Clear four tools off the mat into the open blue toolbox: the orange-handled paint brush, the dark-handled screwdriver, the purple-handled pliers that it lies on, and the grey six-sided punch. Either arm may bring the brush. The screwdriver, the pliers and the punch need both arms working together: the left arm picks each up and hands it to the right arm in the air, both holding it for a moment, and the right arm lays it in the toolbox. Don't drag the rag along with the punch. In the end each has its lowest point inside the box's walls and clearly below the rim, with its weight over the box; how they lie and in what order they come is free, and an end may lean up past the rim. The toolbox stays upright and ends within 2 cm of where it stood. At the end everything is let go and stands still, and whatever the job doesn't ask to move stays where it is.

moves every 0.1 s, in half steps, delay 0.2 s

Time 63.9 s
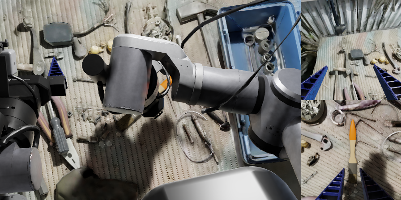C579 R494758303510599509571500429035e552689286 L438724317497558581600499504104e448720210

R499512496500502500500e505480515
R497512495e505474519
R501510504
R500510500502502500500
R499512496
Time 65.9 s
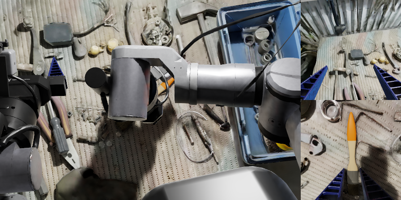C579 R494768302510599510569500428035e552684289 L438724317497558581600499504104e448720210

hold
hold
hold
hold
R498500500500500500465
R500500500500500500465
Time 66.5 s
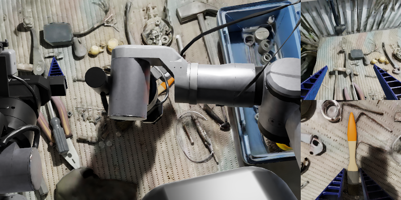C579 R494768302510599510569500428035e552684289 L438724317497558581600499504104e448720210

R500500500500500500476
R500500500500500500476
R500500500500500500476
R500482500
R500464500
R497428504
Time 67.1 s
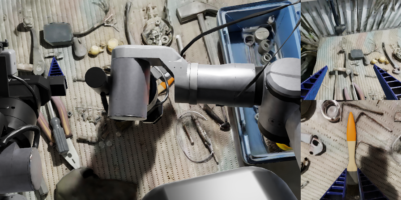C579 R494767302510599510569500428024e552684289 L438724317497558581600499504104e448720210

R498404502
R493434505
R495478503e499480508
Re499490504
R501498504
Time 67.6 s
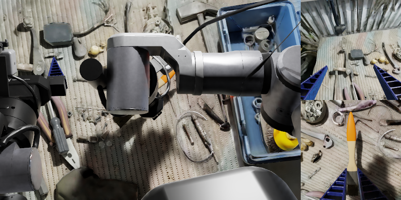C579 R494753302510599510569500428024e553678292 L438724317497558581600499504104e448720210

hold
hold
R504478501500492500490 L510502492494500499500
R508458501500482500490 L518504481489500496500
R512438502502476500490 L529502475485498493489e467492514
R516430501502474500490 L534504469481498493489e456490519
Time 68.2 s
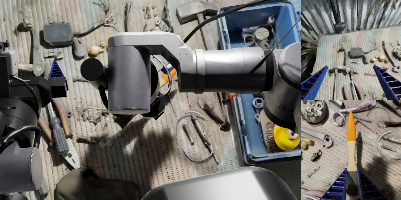C579 R495749302509599510573500432024e555674294 L439725315498562579600498504104e447719212

R514436500500476502490e521440520 L532504471482502497493
R525444507500474502490e537436521 L532504469481500495490
R540446515504470503490 L535506466479498494491e472488532
R537456511502476502490 L533502473483500495495e461484528
R543468512501480504490 L525504474482502497491
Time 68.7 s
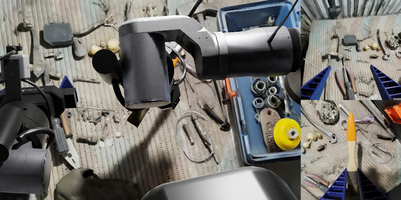C579 R500735303506599512586501449024e562664298 L447727307500574567600493507087e441717217

R558478518501478506490e577466500 L525506472483498495491
R568482520499478508490e588466495 L522508469480498496494
R540488513501488504490 L511504482488502500500e419446520
R539494511501490504490 L505504485490500500491
R552496517499484506490 L510512475484496497491
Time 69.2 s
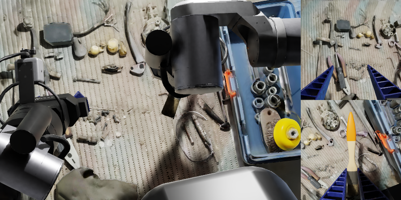C579 R514728308499599513594505467024e581656298 L454728300504584554599489510076e422707224

R569496524499484506490 L511514472480496498495e452450528
R540496513499490504490 L503508484488498500500e458454521
R543498512499488504490 L496508487488498500492
R554498514501480506490 L496514479484496499492
R571498521501482506490 L496516477482494499495
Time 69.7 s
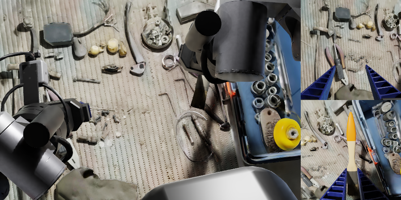C579 R526727312494599513597509479024e593654294 L455731295504590544598489514067e412698228

R541498509499490506490 L497512483488496500500e473464514
R543500510499488504490 L491512484486494501491e476464512
R557502510501476506490 L485518481482492501491
R571502515501478504490 L481520478482492501495
R559522511499480504490 L482522476480492500492e482472507
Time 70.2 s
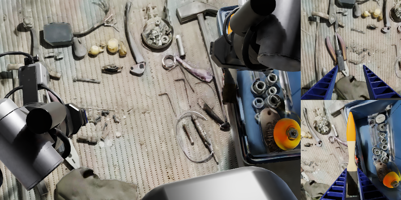C579 R539727315487598511599514496024e607652286 L454734290503595531597490520055e408692231

R551542509499480504490 L480522476480490500492e478464510
R548548504499484504490e527518472 L477520482481492503495
R526558503500492502490e513532486 L483522479482492501491
R506566503 L486526477482492501492e490478508
R494568497 L490528478482492501495e486470510
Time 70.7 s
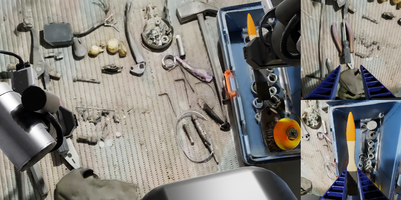C579 R553735318482598509598517514024e616652278 L450739284501599514596495528044e406687233

R499548496 L488518488487494502500
R496540497 L499520492494498501500
R494538499 L508526491496498501500
R494538497 L510528490e493480507
R496530499 L507522493496498499500e486468510
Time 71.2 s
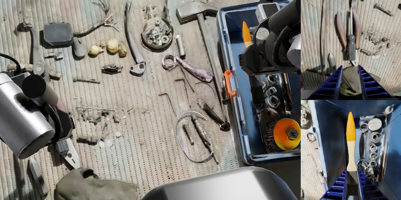C579 R552748318481598509597517515024e615659279 L448745280500600503594499533037e404684234

R498524500 L501516496
R498520498 L503514496
R498516498 L503512496
R498514500 L505512497e494478509
R498514500 L505510497498500500500e494474513
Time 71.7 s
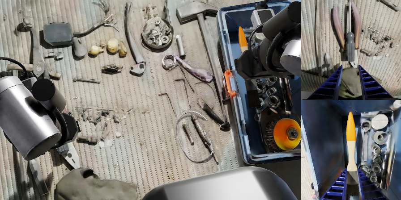C579 R552754317481598509597517515024e614663279 L450750279500600501594499534037e403681236

R498514500 L498508498
R498514500 L503510496
R498508500 L500506498
R500504500 Le499492506
Le499490506
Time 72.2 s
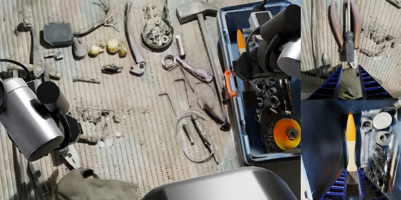C579 R551757317481598509597517515024e613664279 L451752278500600500594499534037e403679237

hold
hold
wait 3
R498500500500500500514 L501524496498498500500
R498500500500500500511 L502546490
R500500500500500500509 L502552488
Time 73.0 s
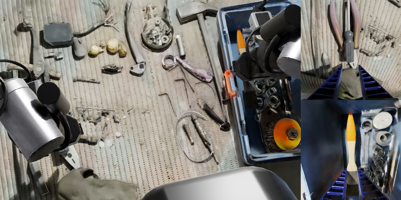C579 R551757317481598509597517515025e613664279 L451753278501600500594499535037e403678237

L501544492
R504478501 L502530498
R506454501 L502520498
R507432505 L502510500
R508426503 L502506498
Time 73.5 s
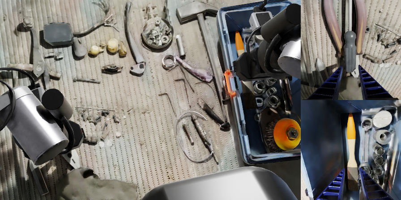C579 R552755317481598508597518514034e614663279 L451762277501600500594500535037e404682236

R509426504 L502504498
R504426503501498506500 L502504498498502500463
R498426502500498512500 L502502500498502500463
R497432504500500512500 L502500500500500500477
R491438503499500518500 L502500500500500500483
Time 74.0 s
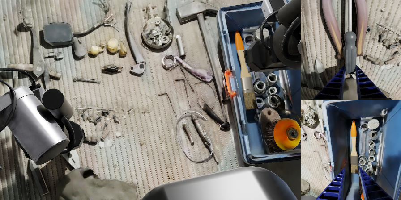C579 R553735317477597507596522515034e618653276 L451764277501600499594500535019e404683236

R486442500498500524500 L502500498500500500483
R493468503500502514500e513496484 L502482498500502500482
R501492504e505508495 L502464500
L510446510503500496490
L516444511503500494490
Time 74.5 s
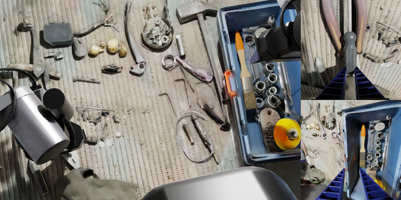C579 R551725317464593507593534515034e621648272 L451762276501600498594500535019e404682236

L516450511505502493490
L511466508
L513474508503502494490e494478509
L517478509501502494490e496480509
L515482509503502494490
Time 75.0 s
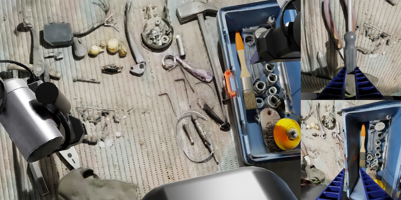C579 R551725317465593506593534515034e621649272 L454751278505600500594495534019e402677237

L513486506
L511488506501500496490
L509490506
L509490506503500496490
L511490506
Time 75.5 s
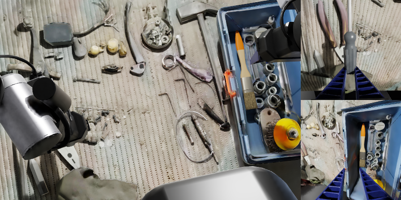C579 R551725317465593506593534514034e621649272 L457747279509600501594491534019e402675239

L509490504501502496490
L508492503e497488504
L503496505
hold
hold
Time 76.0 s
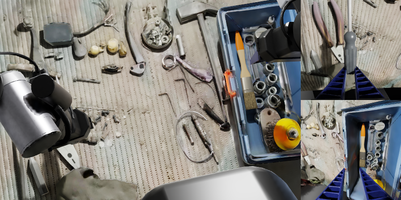C579 R551725317465593506593534514034e621649272 L459745280512599502594488533019e402674239

hold
R488496498497500504500 L519490509503500492490
R477494494497502508500 L540482517507502485490
R463492493496502511500 L554476526508504477490
R455490490496502513500 L564474526507506475490
R457490490496502511500 L558476527508504477490
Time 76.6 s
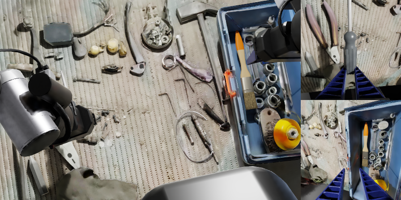C579 R548724317462592505592537513034e621650273 L464743283519598504593481532019e402674240

R455490490498502514500 L558474527508504477490
R447488489495502515500 L562472527507504475490
R451490487496502513500 L560474527507502475490
R451488491495502515500 L558474527508502477490e518530503
R447486489495502515500 L562474527508504475490e521534506
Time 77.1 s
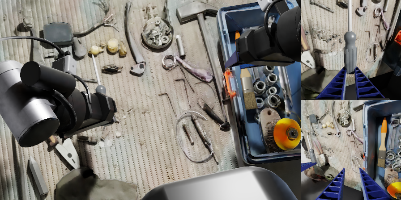C579 R536722314451587502587548509034e619653274 L479736289540591509587459526019e404677241

R451490489496502513500 L558474527508504477490
R451488489495500515500 L558474529506502477490
R447488489495502515500 L562472529507504475490
R453490492496504513500 L556474526506504477490
R444490486495502515505e487536506 L549478523506502479490
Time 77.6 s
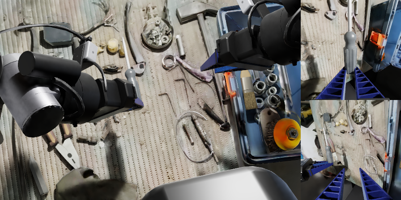C579 R524719311440580500580560505034e617657277 L494730296558580514578440520019e409683243

R432492484495502519505e482544509 L549478521507502481490
R455494488496500513500 L528486511504502489490
R465512494499500506500 L509494504
R454530496499502504500
R452534494
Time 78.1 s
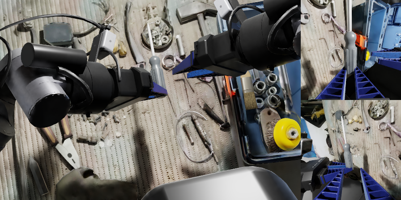C579 R511718309431573498573569501039e614664279 L504725301569570515569429516019e413687245

R466530498
R474524499
R478520498
R488510500500500500461
R496502501500500500461
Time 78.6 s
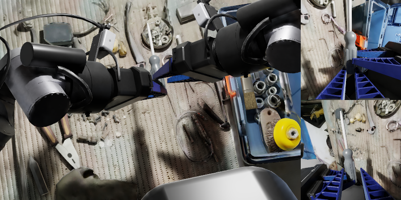C579 R502725308430572498572570500039e608670282 L504725301569570516568429516019e413687244

R500500502500500500475
R502502500500500500479
R504502501500500500479
R504502501500500500479
R504502503
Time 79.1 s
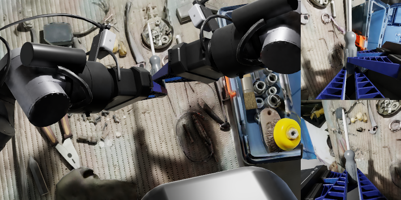C579 R501726308430571498571570500022e607671282 L504725301570570515568429516019e413687244

R502502502
R502502502
R504502503
R504502503 L500500500500500500516
R502502502 L500500500500500500516
L500500500500500500514
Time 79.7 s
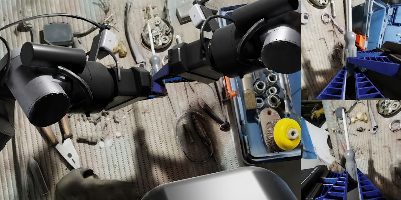C579 R501726308430571498571570500022e607671282 L504725301570570515568429516019e413687244

hold
hold
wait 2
L490490498
L481480495
R518500503503498492490 L459474489499498504500
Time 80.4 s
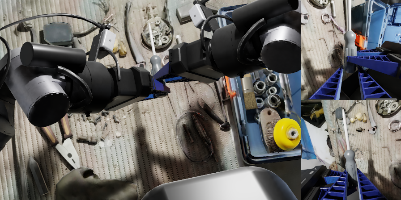C579 R501726308430571498571570499022e607670282 L504724300570570515568429516034e412686244

R534500504505498485490 L444472482499498506500
R550500507507498475490 L437496475496496513500e472488473
R560500507507496471490 L440522469495496519500e479494472
R544498506506496479490 L462522475496496513500
R546498506506496479490e502486502 L459522477496496513500
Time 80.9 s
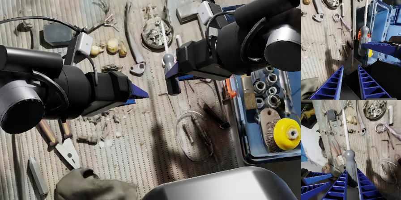C579 R509727309440580500580560502022e608666283 L493721296564575515573434518034e407682240

R558500506507496473490e499484504 L448530470493496517500
R543496508505498481490 L459524477496496513500
R543496508506498479490 L460526475495496515500
R560500507507496471490 L451532469493496519500
R544498506508496479490 L460526475493496515500
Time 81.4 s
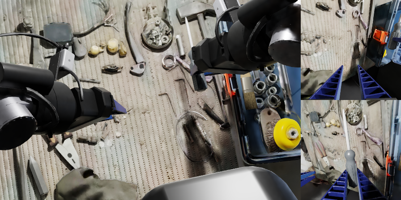C579 R522726311458591502591542507022e608661284 L482727290554583514580444523034e402680235

R544500506506496479490 L460526475496496513500
R560502507507496473490 L449532469495496517500
R547498508506498479490 L458526472493496515500
R550500507506498479490 L462524473493496515500
R563502509507496473490 L451530469493496517500
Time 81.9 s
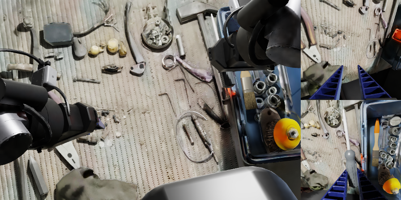C579 R535727313479597507597520511022e608656285 L471734283541590512586457528034e399677230

R554502506504498478490 L458526472494496513500e493502481
R552502507504498480490 L462524475496496513496e495504483
R565504510507496475490 L458524474495496515500
R562506507506496477490 L458524472493496515500
R550524505503496482490 L460526473493496515500
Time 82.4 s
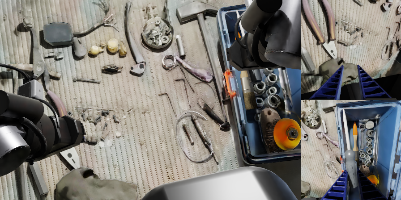C579 R551727316501599513599497513022e608653285 L459740277527596508590472533031e397676226

R550544507503498484490 L456528472495496515500
R548552503503498484490 L456528472495496515500
R531560499502498490490 L458528472493496515500
R514570499 L458528472493496515500
R511570496 L460526475496496513500
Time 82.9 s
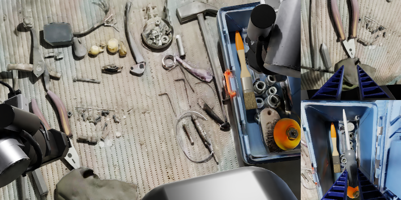C579 R562735318514598517598484515022e609655285 L450746271515599505592484536031e395674222

R507544495 L475518481497498508500
R505534497 L480516484497498506500
R502536500 L480516488497498506500
R505536497 L480516486497498508500
R502528498 L482512489497498506500
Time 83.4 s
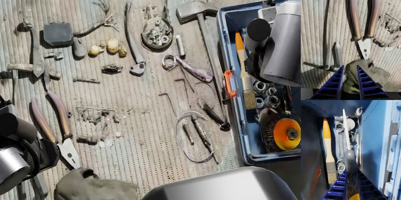C579 R565749318515598517597483515022e609661284 L442751266506600502592493539031e394673220

R502524498 L486510489497498504500
R500520498 L487508492
R500516498 L489508494499500504500
R500514498 L491508494e503508496
R500514498 L493506495
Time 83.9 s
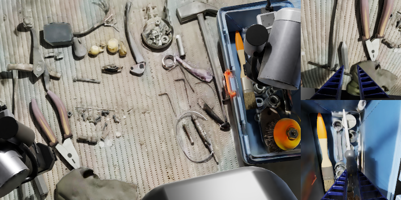C579 R565754318515598516597483515022e608664284 L439754265503600501592497540031e394673219

R500514498 L495506495498498502500
R500512498 L492506497
R500508498 L496504497
R498504500
hold
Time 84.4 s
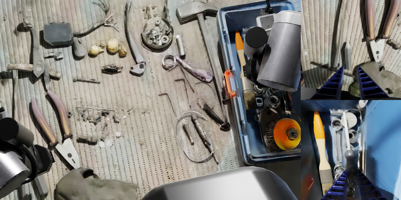C579 R566757318515598516597483515022e608665283 L438755264501600500592499540031e394674218

hold
hold
R498502498500500500514 L501522482
R500502498500500500511 L502544464499500504500
R500502498500500500509 L504550466
L507546483
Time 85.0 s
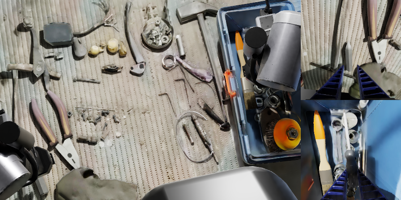C579 R566757318515598516597483515027e608665283 L437758262500600501591500540031e395675217

R496478497 L503534494
R492454497 L503522496
R491432503 L502510500
R491426503 L500506500
R489426502
